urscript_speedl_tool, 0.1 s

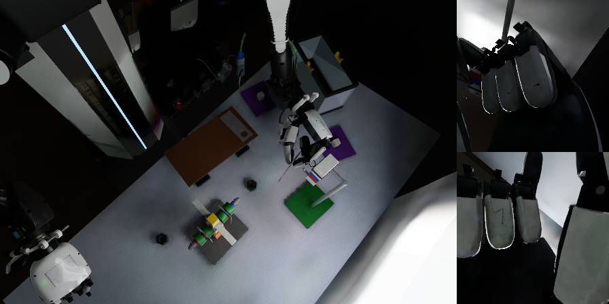R -364 728 -29, 8 99 7, -62 -1 78, 44, tips 39 102 69, 40 34 75, 23 74 8, 39 72 -5, 53 72 -17. L 166 715 245, -54 -16 -83, 84 -6 -54, 1, tips 32 -86 67, 31 -57 69, 19 -74 9, 32 -73 -5, 47 -73 -20. Camera 857, 0 93 36, 100 0 0

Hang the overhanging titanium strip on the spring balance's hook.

speedl(in_tool([0.000, 0.000, 0.000, 0.00, 0.00, 0.00]), a=5) # right
rq_move(120) # right
set_thumb([0.000, 0.000, 0.000]) # right
set_index([0.000, 0.000, 0.000]) # right
set_middle([0.000, 0.000, 0.000]) # right
set_ring([0.000, 0.000, 0.000]) # right
set_little([0.000, 0.000, 0.000]) # right
speedl(in_tool([0.004, 0.029, 0.002, -0.03, 0.02, 0.04]), a=5) # left
rq_move(255) # left
set_thumb([0.000, 0.000, 0.000]) # left
set_index([0.000, 0.000, 0.000]) # left
set_middle([0.000, 0.000, 0.000]) # left
set_ring([0.000, 0.000, 0.000]) # left
set_little([0.000, 0.000, 0.000]) # left
